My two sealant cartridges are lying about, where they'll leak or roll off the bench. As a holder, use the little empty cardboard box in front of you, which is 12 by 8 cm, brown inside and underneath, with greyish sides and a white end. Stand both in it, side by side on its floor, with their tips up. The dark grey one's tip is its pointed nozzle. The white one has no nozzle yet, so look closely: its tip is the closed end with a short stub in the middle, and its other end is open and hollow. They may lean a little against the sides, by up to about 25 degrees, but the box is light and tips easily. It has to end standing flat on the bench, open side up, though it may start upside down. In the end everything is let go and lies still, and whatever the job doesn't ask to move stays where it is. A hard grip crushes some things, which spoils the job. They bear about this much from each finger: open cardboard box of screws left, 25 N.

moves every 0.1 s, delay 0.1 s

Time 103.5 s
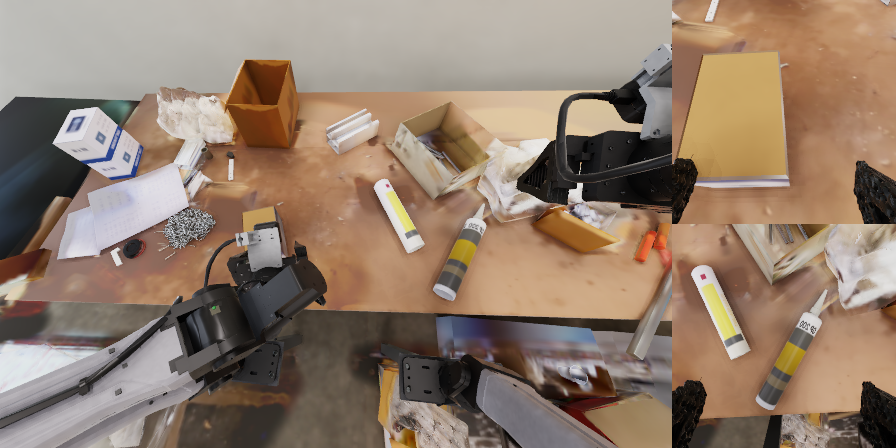C565 R575567292503589545599502489094 L466615290481560578598507519094

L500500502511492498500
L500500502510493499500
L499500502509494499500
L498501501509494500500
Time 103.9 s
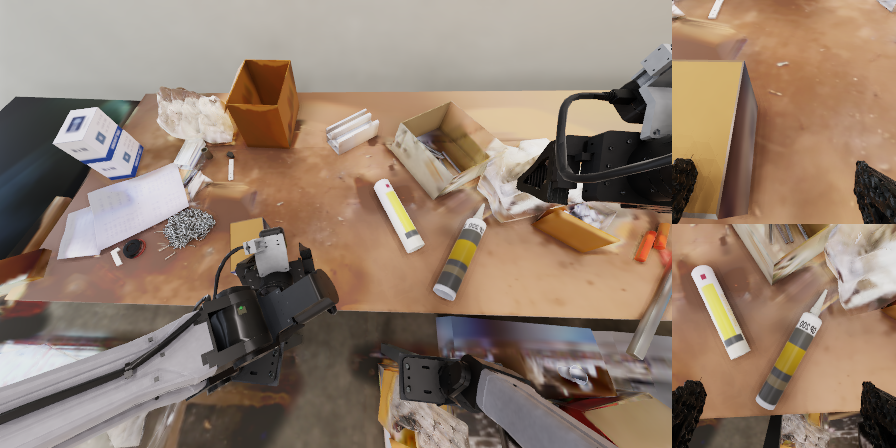C565 R575567292503589545599502489094 L468617289479557579597504523094

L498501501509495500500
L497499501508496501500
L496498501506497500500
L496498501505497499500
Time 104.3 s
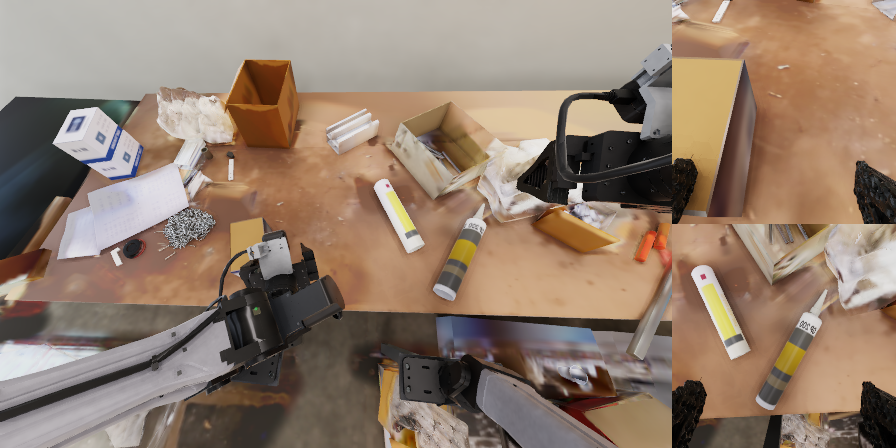C565 R575567292503589545599502489094 L469618289477553581597503526094

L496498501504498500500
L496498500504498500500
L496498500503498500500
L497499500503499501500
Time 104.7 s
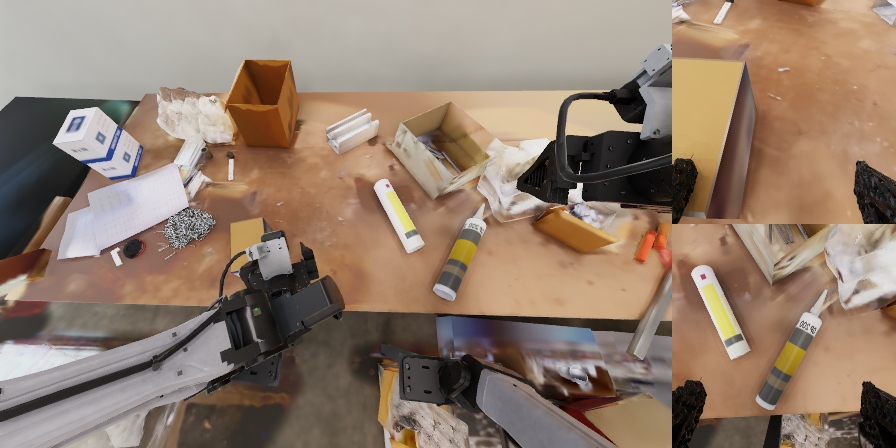C565 R575567292503589545599502489094 L468618290476552582596501527094

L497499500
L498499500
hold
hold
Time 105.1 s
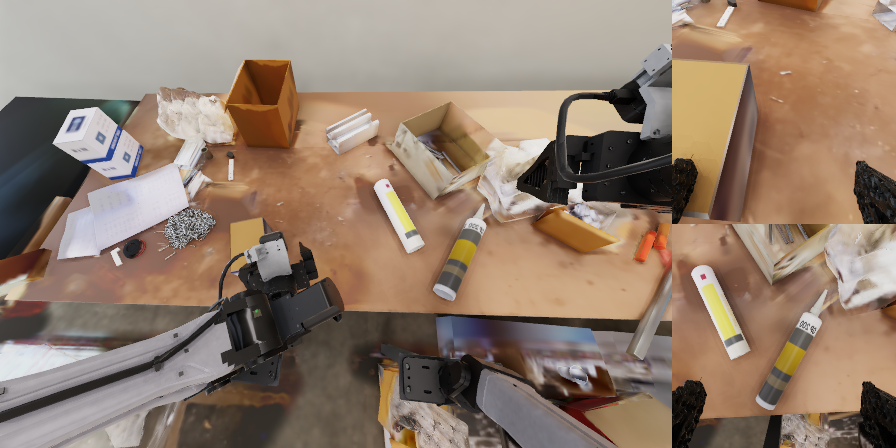C565 R575567292503589545599502489094 L468617290476551583596501527094

hold
L493492499498500500500
L488484498496501500500
L477484495492502498500
L471490493488503499500
L472499491486505502500
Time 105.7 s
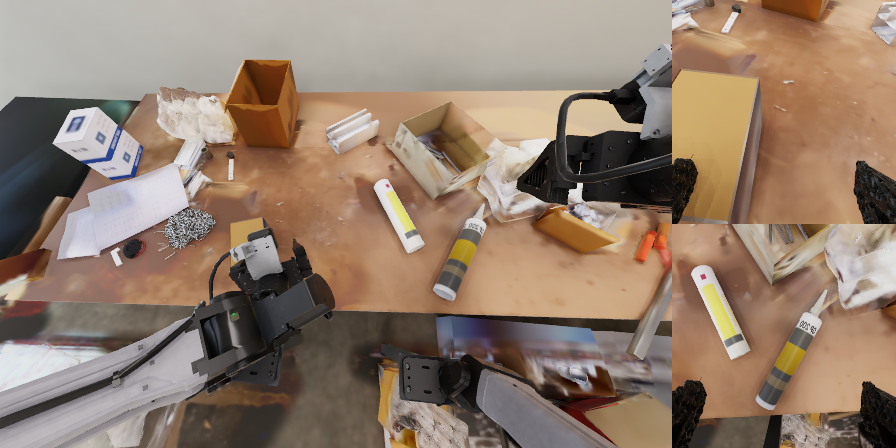C565 R575567292503589545599502489094 L463611290478551583595493530094

L476508489484508505500
L481513488484509505500
L486512489485509504500
L491510491487509502500
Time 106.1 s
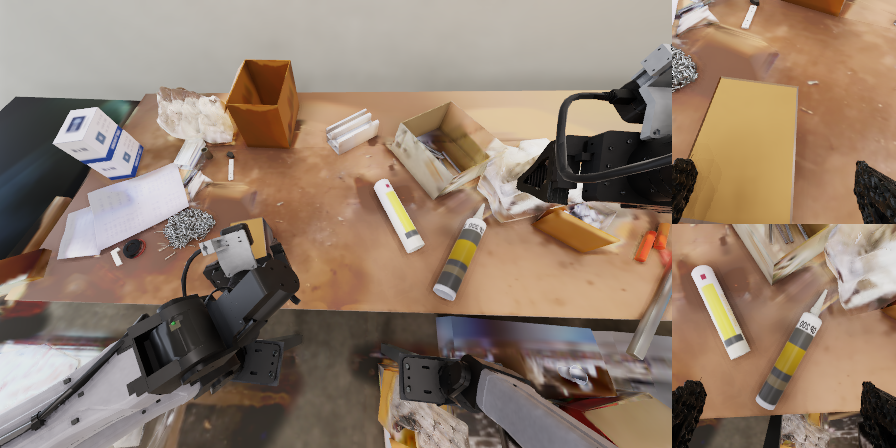C565 R575567292503589545599502489094 L454611289477558578595497530094

L494509492489509502500
L495508492490508501500
L496508493490508501500
L496507493491507500500
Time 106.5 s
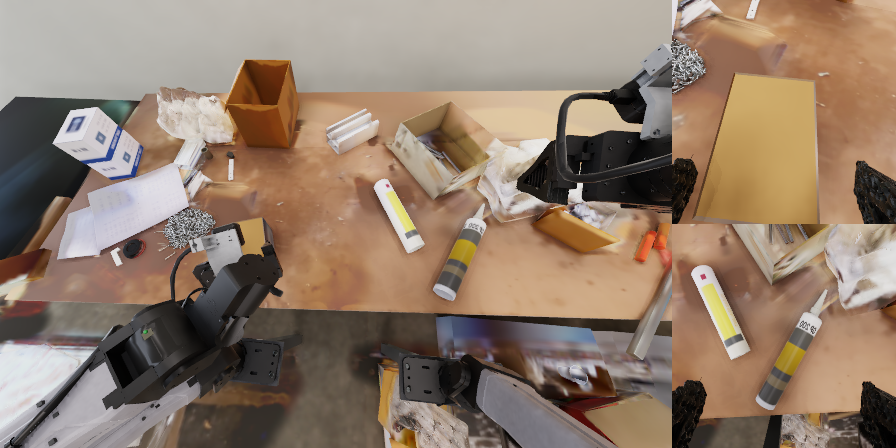C565 R575567292503589545599502489094 L451612288479562575596499528094

L497506494492507499500
L501505495494507499500
L504505495495507499500
L506505496495506499500
